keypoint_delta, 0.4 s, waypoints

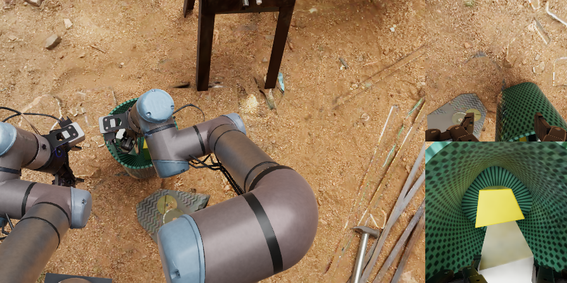R -155 1104 341, -33 94 10, -31 -1 -95, 60. L -263 1025 224, 30 95 6, -14 -2 99, 79. Camera 1307, 8 96 27, 100 -8 0

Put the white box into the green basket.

R499529500489499463513500537 L500500500501500496499500505
